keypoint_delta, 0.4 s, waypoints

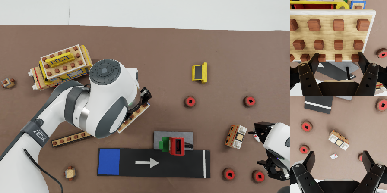R 353 587 -66, 0 100 1, -19 -1 98, 87. L -11 723 57, 19 97 -17, 74 -3 67, 78. Camera 878, 2 99 15, 100 -2 0

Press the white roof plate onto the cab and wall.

R499500501502500495500500503 L506530513466502470525497524
